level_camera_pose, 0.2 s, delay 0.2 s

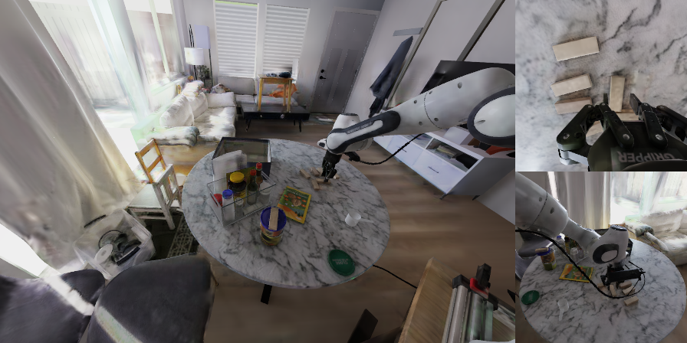R 402 541 704, 1 100 -1, -4 -1 -100, 46. Camera 577, 4 60 80, 100 -6 0
R601635426501600499496499400046

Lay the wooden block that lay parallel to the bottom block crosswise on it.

R600637426501600500496500400046
